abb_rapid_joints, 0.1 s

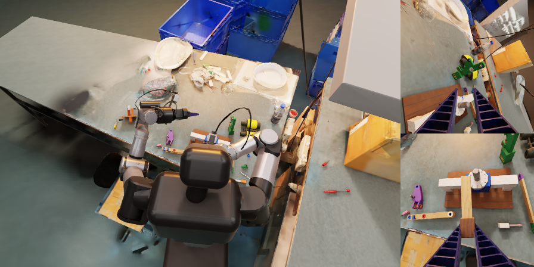R joints -89 -38 65 -144 -56 109 38, 308 -28 173, 61 8 -78, -11 -97 -19, 22. L joints -42 29 3 -93 78 74 75, 507 43 219, 42 -83 -37, -36 -53 77, 28. Camera -172 -22 1221, 49 3 -87, 8 -100 1
T_ROB_R: MoveAbsJ [-88.6,-38.2,64.6,-143.7,-55.6,109.1,37.9], vmax, fine, tool0;
T_ROB_R: g_MoveTo 21.5;
T_ROB_L: MoveAbsJ [-41.9,28.6,2.8,-92.8,78.0,74.2,75.3], vmax, fine, tool0;
T_ROB_L: g_MoveTo 27.9;

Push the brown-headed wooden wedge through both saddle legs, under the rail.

T_ROB_R: MoveAbsJ [-91.7,-36.1,72.1,-140.5,-55.9,106.2,40.6], vmax, fine, tool0;
T_ROB_R: g_MoveTo 0.0;
T_ROB_L: g_MoveTo 28.7;
